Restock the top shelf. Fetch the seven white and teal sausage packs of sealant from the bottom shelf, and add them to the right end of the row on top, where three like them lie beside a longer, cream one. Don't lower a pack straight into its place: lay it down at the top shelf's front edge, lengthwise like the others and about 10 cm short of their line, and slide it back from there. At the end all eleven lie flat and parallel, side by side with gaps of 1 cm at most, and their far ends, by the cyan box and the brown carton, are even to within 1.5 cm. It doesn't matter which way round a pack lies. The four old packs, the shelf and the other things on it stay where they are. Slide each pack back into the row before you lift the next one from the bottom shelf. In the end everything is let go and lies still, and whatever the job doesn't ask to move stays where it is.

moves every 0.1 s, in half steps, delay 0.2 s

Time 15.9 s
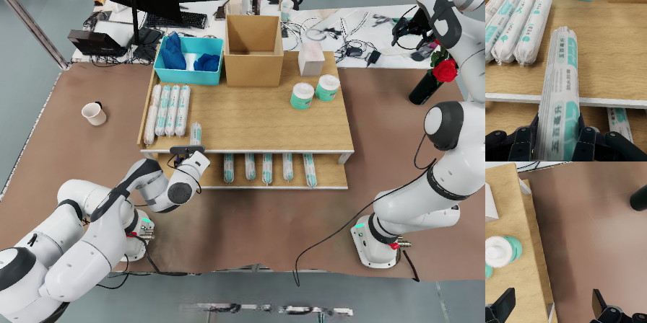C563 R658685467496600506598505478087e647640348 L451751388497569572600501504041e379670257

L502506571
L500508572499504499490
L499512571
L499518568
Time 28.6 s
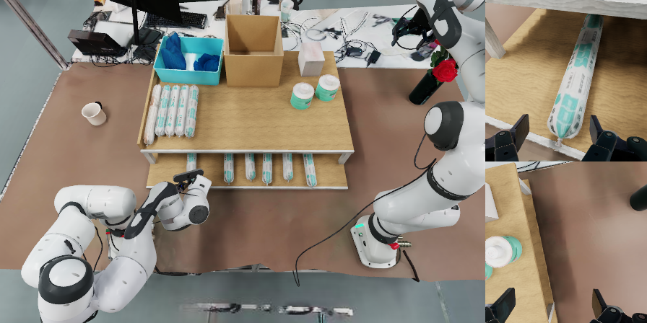C563 R658685467496600506598505478087e647640348 L439789378474570567595507530071e399680254

L497524569500512500500
L498524561500512500500
L501522555499512499500
L499518547500512500500
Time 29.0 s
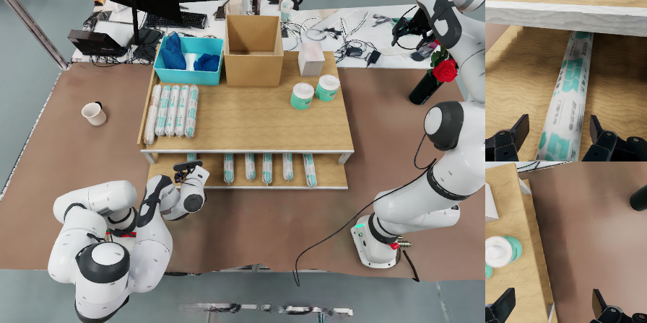C563 R658685467496600506598505478087e647640348 L438793392480569569597507522071e418680263

L499514541500512500500
L500514533500510500500
L501510516499506499500
L499508511499506501500
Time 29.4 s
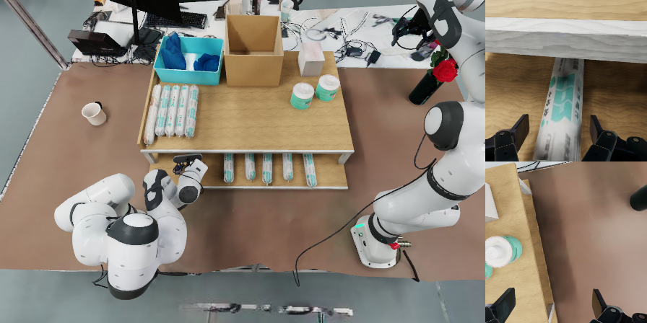C563 R658685467496600506598505478087e647640348 L438796402485569571599506514071e434677277

L501506510499506501500
L498506515500504500500
L499506517500504500500
L501508513500506500500
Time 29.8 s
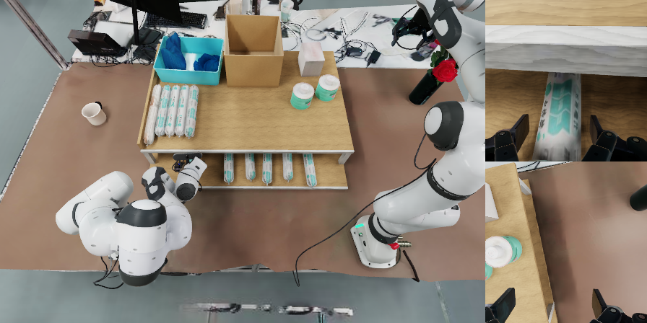C563 R658685467496600506598505478087e647640348 L438797405488569571599506511071e439676285

L501508507e515496532
L500506506
L501504504499502501500
L501504501
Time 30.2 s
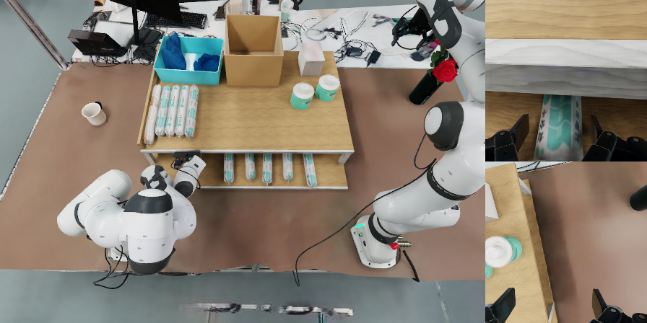C563 R658685467496600506598505478087e647640348 L438798408490569572600506508071e442676292

hold
L499502499500500500460
L500500497500500500460
L500500497500500500460
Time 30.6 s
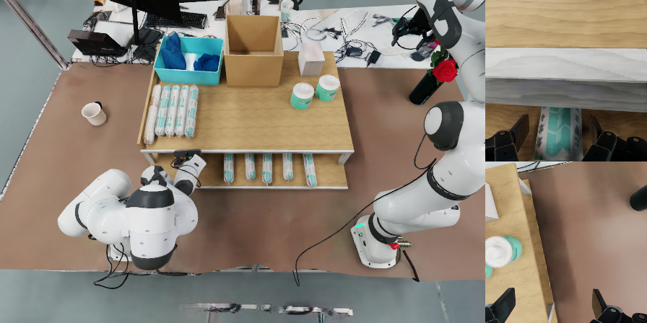C563 R658685467496600506598505478087e647640348 L438798408490569572600506507069e443675294

L499500499500500500460
L499500499499500501460
L497502500499500501460
L497502500499500501461
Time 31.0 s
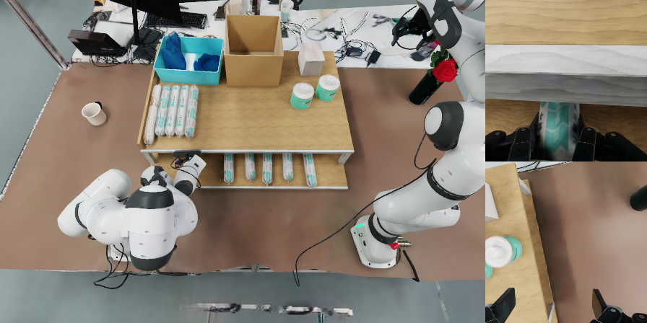C563 R658685467496600506598505478087e647640348 L438798408491569572600506507041e443675294

L497502500500500500461
L497502500500500500461
L500494476500494500490
L503488452500488500490
L513480427500484500490
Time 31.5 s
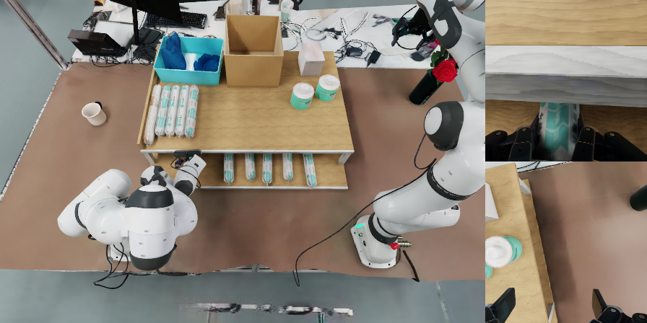C563 R658685467496600506598505478087e647640348 L438798408490569572600506507040e441676291

L520472420504486499490
L515466436504486499490
L513472440503488500490
L516478440501492499490e393530432
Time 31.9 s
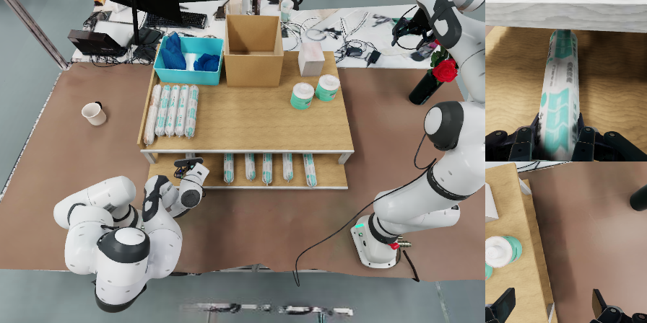C563 R658685467496600506598505478087e647640348 L439796394482570569598507518040e424681267

L518478439501496499490
L519478435503498497490
L518480430
L518480433501498499490
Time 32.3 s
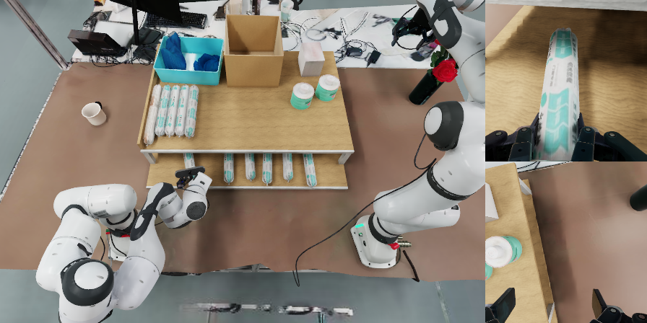C563 R658685467496600506598505478087e647640348 L441793380478570568597507524040e403687252

L519476435
L519472435e414514488
L519470437e417516491
L525444443503506500490
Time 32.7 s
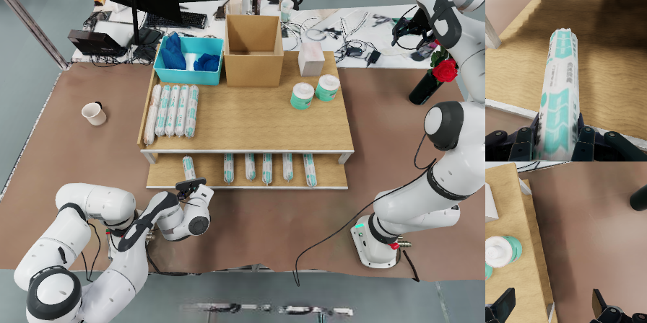C563 R658685467496600506598505478087e647640348 L444790366477570568596507526040e385687248

L533418452501512499490
L536398471500516497490
L532398485501518499490
L531396499503516500490
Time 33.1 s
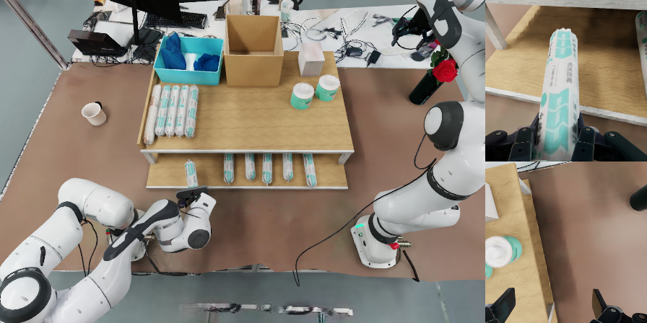C563 R658685467496600506598505478087e647640348 L448778355480570569598507521040e369689248

L536396498501516499490
L532406509499512499490
L526416523500508500490
L516452518
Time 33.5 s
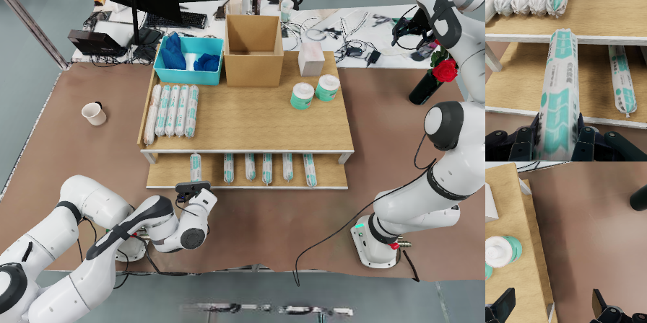C563 R658685467496600506598505478087e647640348 L454759355488569571599506510040e360688250

L514478504
L507496493
L505494493
L506492498
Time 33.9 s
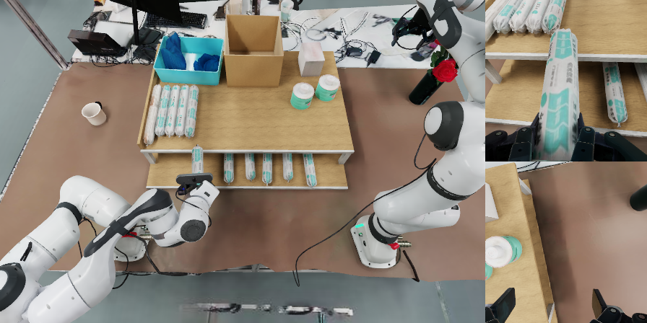C563 R658685467496600506598505478087e647640348 L456751358488569571599508509040e362688250

L509494498
L506496498
L503498500
hold
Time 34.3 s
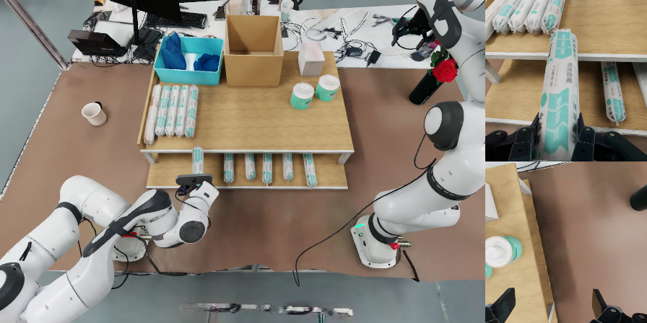C563 R658685467496600506598505478087e647640348 L457751357489569571599507508040e361688250

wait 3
L507498523500504497490
L516496548500508497490
L517498570500510497490
L517504573497508497490
L519502569499508496490
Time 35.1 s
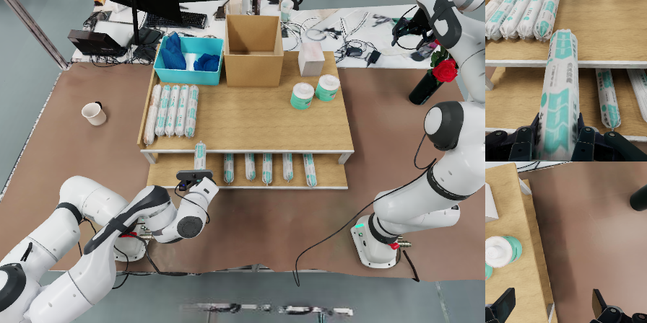C563 R658685467496600506598505478087e647640348 L458750363493569572600505504040e364687250

L510504569
L506504570
L503506570
L506504573
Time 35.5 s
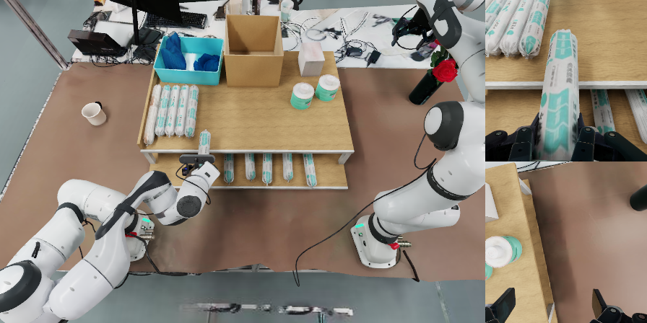C563 R658685467496600506598505478087e647640348 L460750378497569572600504500040e377680251

L506506570
L506506570
L506508570
L506508573
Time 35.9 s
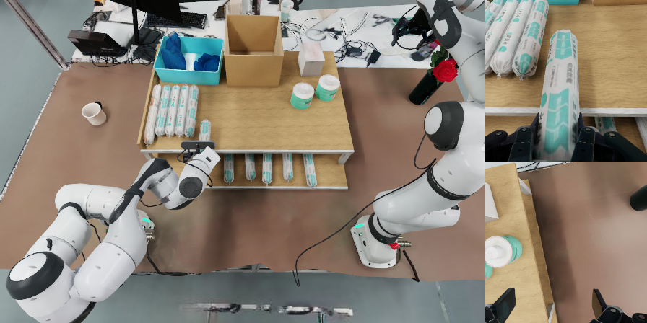C563 R658685467496600506598505478087e647640348 L460750393497569572600504500040e393674256

L504508571
L504512571
L505518568
L503522564
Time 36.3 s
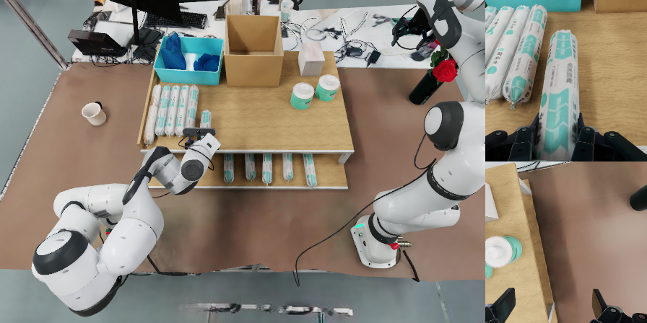C563 R658685467496600506598505478087e647640348 L460752408497569572600504500040e408667266

L503512540
L505510530
L507512526
L502514533
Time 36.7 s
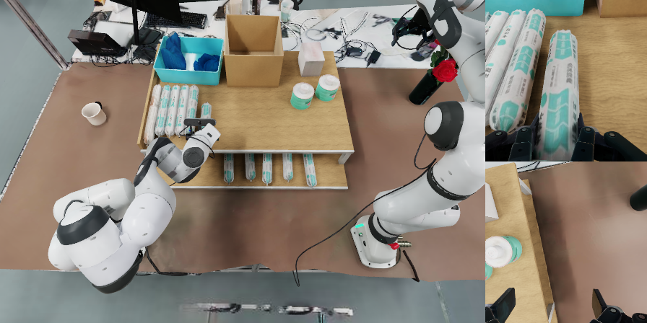C563 R658685467496600506598505478087e647640348 L459755419497569572600504500040e420662278

L501514531
L505514517496500498490
L506516510
L505510512
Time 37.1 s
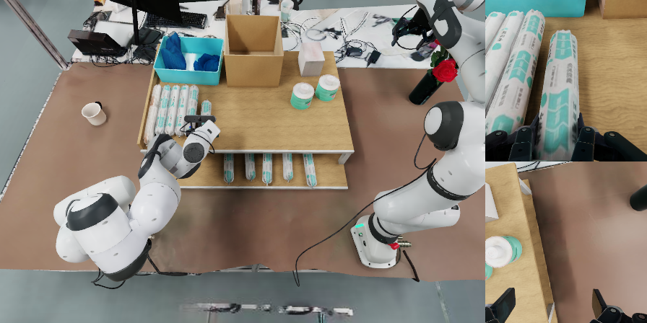C563 R658685467496600506598505478087e647640348 L458757424497569572600504500040e424661285

L505510509497500497490
L504514504
L505514503496502498490
L504512504496502498490
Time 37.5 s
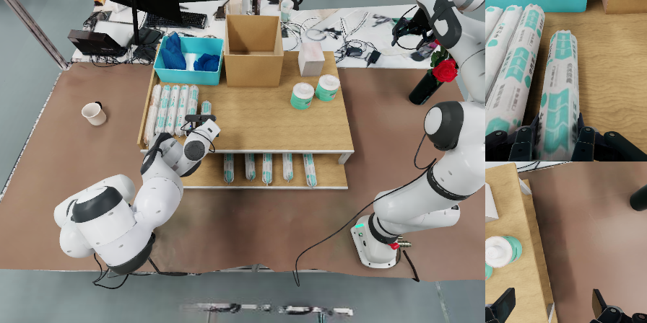C563 R658685467496600506598505478087e647640348 L458760426496571571600505501040e426660288

L504508502
L506504500e503500503
L507502499e504506496
L507500499
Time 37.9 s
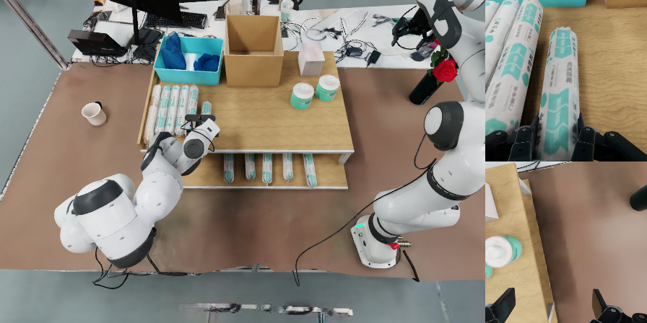C563 R658685467496600506598505478087e647640348 L457762427497572569600504500040e427658291

L507500499
L504500499
hold
hold
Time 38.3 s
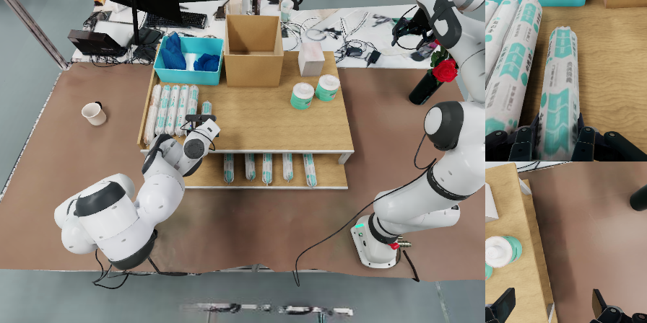C563 R658685467496600506598505478087e647640348 L458762427497572569600504500040e427659291

hold
L502500517489498499490
L501500534479498500490
L497500559467498500490
L494500572465500499490
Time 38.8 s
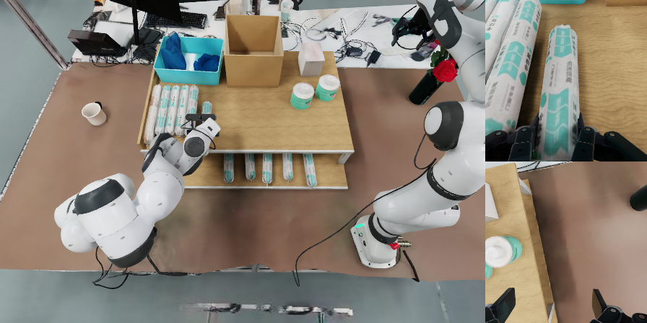C563 R658685467496600506598505478087e647640348 L458762428497575566600504500040e427657295

L496504562472500501490
L501504552480500502490
L502508541486500502490
L501506540487500501490
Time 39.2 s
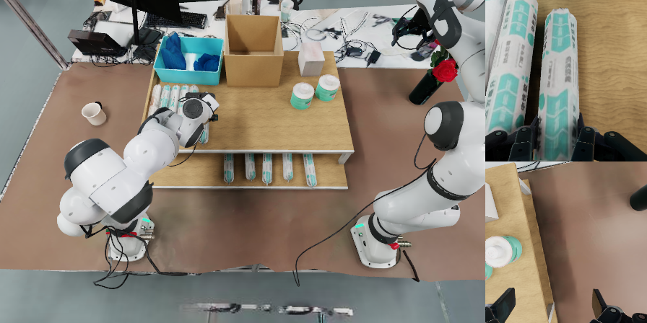C563 R658685467496600506598505478087e647640348 L456762441497587549600503501040e423648316

L498500537489500499490
L501502526492500500490
L507504507497502500514
L506506500499502501513
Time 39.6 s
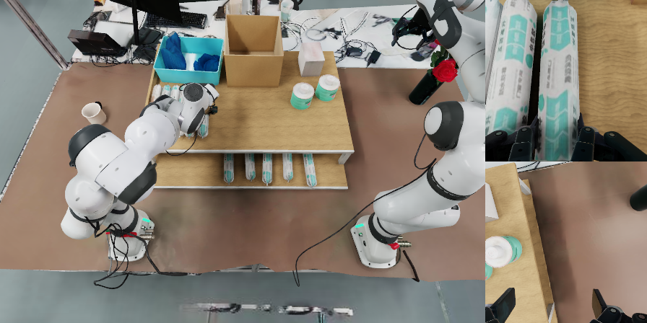C563 R658685467496600506598505478087e647640348 L455762450496591542600503501040e424648325

L504498504499500517513
L504490510500500533506
L505488512499498544500
L507490507499498541500
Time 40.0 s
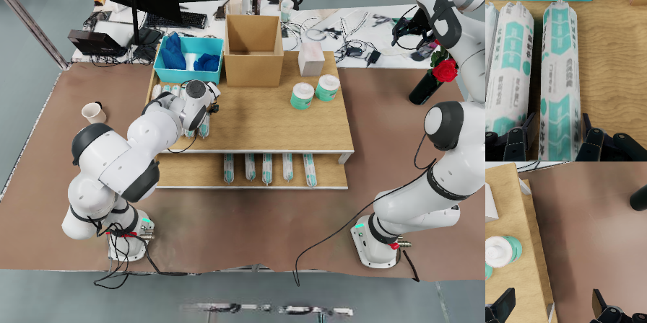C563 R658685467496600506598505478087e647640348 L456761452491591541599510499053e426650326

L497492508498496537500
L492492509498498531500
L489498502499498523500
L483504496498498513500
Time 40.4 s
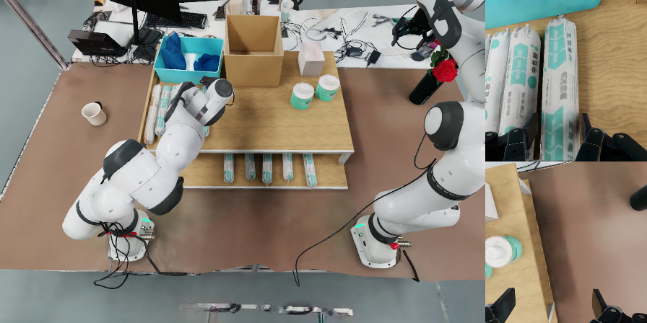C563 R658685467496600506598505478087e647640348 L456758454466585541593537500053e439661322

L479506495498498510500
L482506495498498507500
L483506493498498507500
L483506493500500508500
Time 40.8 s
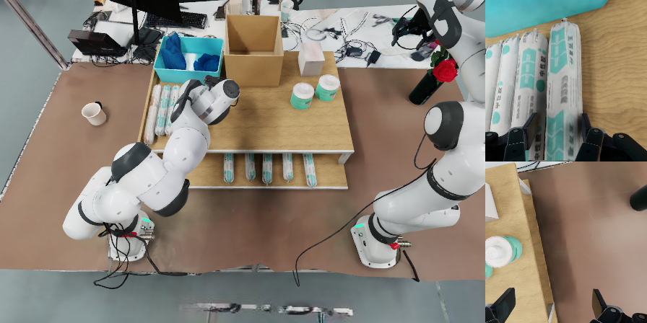C563 R658685467496600506598505478087e647640348 L454757455459581541589545500053e442664322

L478506493499500511500
L483508493498498507500
L492508494
L492506494
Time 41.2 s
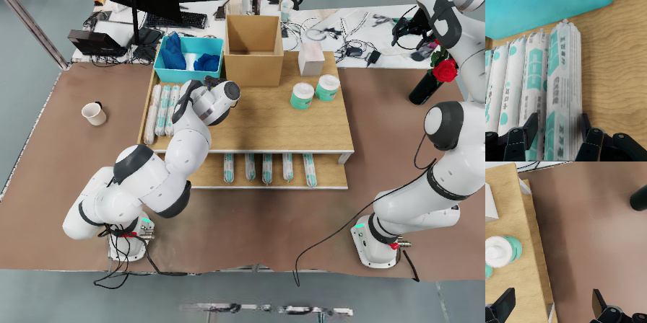C563 R658685467496600506598505478087e647640348 L452757455455579542587549500053e443665321

L493506493
L495508494
L495506494
L496504496
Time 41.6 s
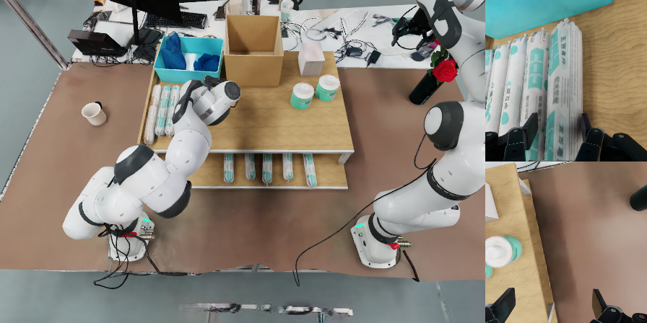C563 R658685467496600506598505478087e647640348 L452757455455579541587549500053e443665321

L496502498
hold
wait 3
L513474496500500497500
L529446493500500492500
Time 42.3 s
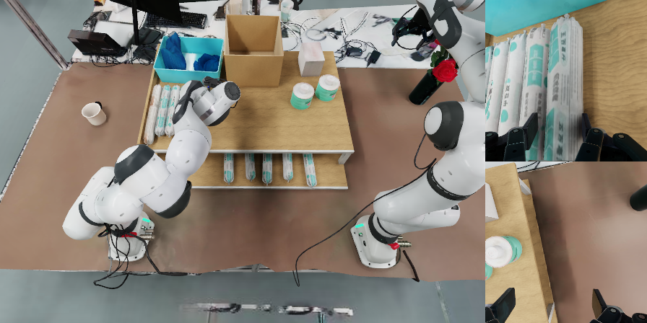C563 R658685467496600506598505478087e647640348 L451758454454579540587550500053e443665321

L542428478502502487500
L545436463502502485500
L536472444505502488518
L529494434508502491518
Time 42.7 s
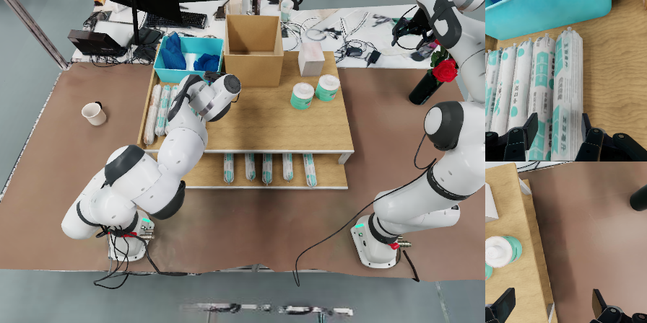C563 R658685467496600506598505478087e647640348 L456748452460582541590544500053e439661317

L527504431508502491515
L528502435508502488506
L526498436508502488500
L526500436508502488500
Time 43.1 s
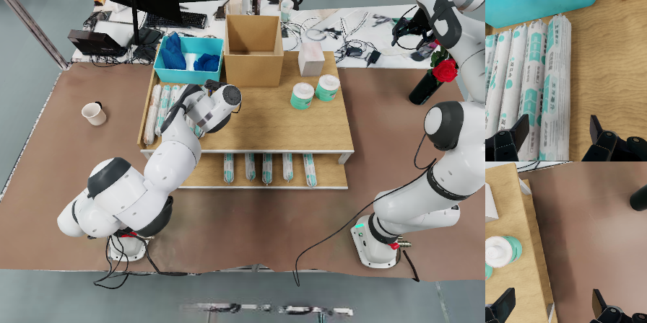C563 R658685467496600506598505478087e647640348 L461746438465583544592538501071e433658306

L528500432508502488500
L527498434509502489500
L527498434508502491500
L527500434509502489500
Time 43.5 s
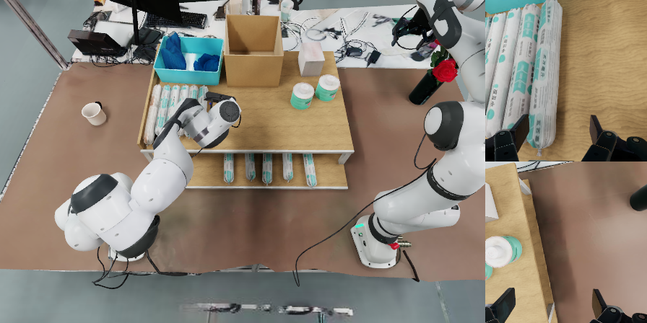C563 R658685467496600506598505478087e647640348 L466747424472584547595531502071e426657294

L528498435508502488500
L525498435508502488500
L527498434508502488500
L529498434508500488500
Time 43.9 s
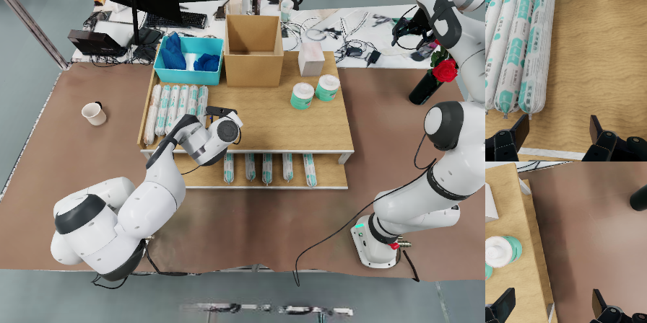C563 R658685467496600506598505478087e647640348 L470747410478583551597524502071e419659282

L527500434508500491500
L527500434508502491500
L525500432508500488500
L525500432508500488500
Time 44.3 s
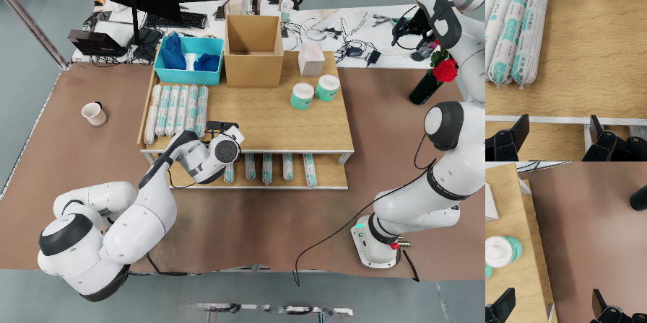C563 R658685467496600506598505478087e647640348 L475748397484582555598518503071e411662272

L525500432509500489500
L528500432506500489500
L528502432506500489500e456520469
L526512436508500491500
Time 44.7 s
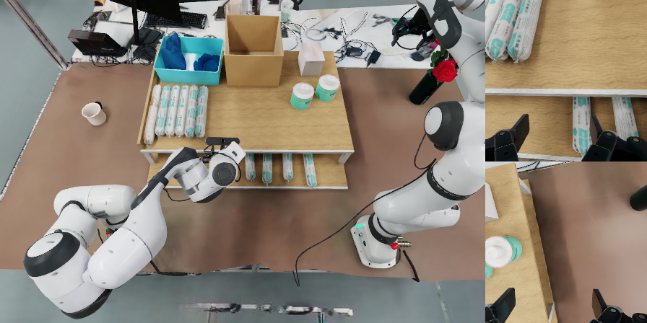C563 R658685467496600506598505478087e647640348 L479748383490580559599510504071e402667263

L525524438510500491500
L521542449510500491500
L519552459510502491500
L515564481509502495500
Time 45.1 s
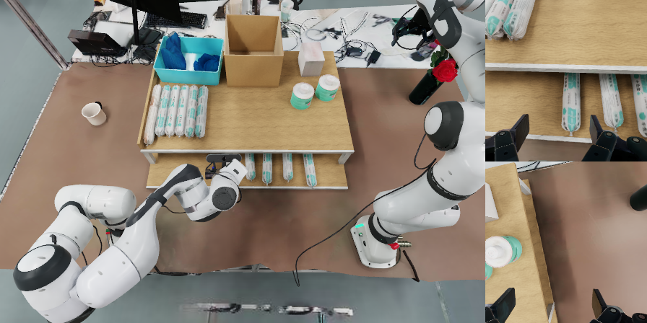C563 R658685467496600506598505478087e647640348 L483752370494577563600504504071e395672258

L513570494507500496500
L513570499507500496500
L513568502506502498500
L510560499506502498500
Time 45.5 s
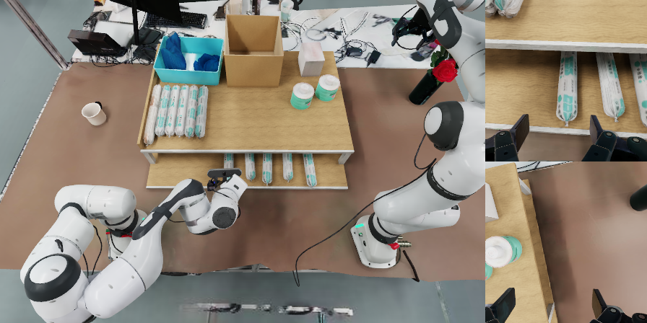C563 R658685467496600506598505478087e647640348 L484765366496574567600501505071e396678254

L510552502
L513540502504502499500
L511528498
L511524498
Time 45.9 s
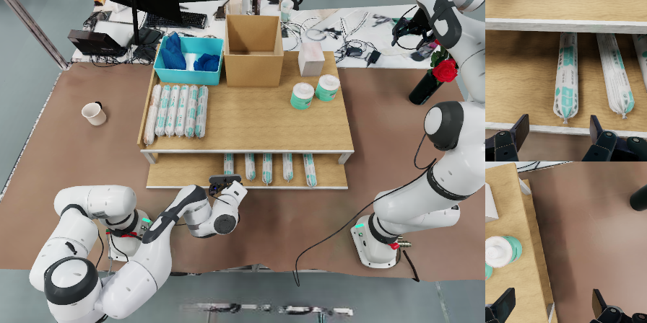C563 R658685467496600506598505478087e647640348 L484777367496572570600501504071e402683253

L509522498502500496500
L510522499
L510518499
L510516496501502499500
